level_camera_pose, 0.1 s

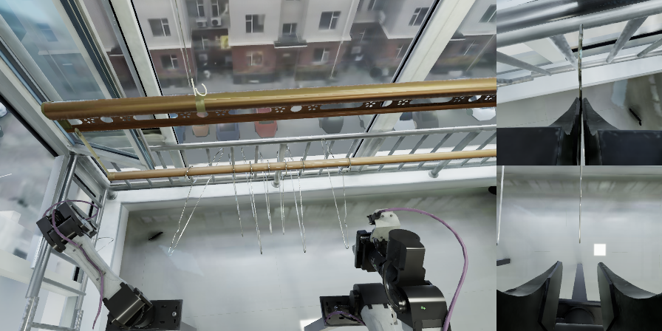R 309 785 246, -6 65 76, 100 0 8, 39. L -742 1197 408, -79 61 4, 11 7 99, 2. Camera 961, 0 84 55, 100 0 0
R577696312494565576600500508039 L315799352421561504511507599002

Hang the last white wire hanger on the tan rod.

R577696312494565576600500507039 L322779354426565516526506596000
